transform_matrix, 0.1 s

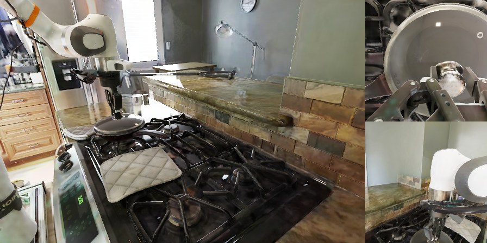R 373 218 153, 0 0 -100, -1 100 0, 40. Camera 185 -569 422, 50 78 -38, 84 -55 -4
matrix: -1.000 -0.009 -0.005 0.373 -0.009 1.000 0.004 0.218 0.005 0.004 -1.000 0.153; gripper: 0.040

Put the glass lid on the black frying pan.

matrix: -1.000 -0.004 -0.008 0.373 -0.004 1.000 0.002 0.218 0.008 0.002 -1.000 0.142; gripper: 0.000
